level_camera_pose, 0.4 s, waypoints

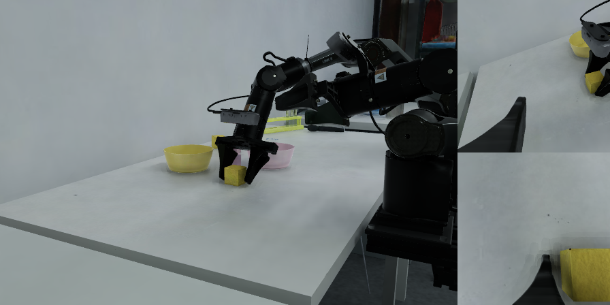R 15 227 864, -30 84 -46, -83 1 56, 56. L 115 73 710, -82 28 50, 57 30 76, 100. Camera 245, 0 20 98, 100 0 0
R504557466470584454417501556056 L529518428418528550557530576100

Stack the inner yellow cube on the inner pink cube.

R504557466470584454417501556000
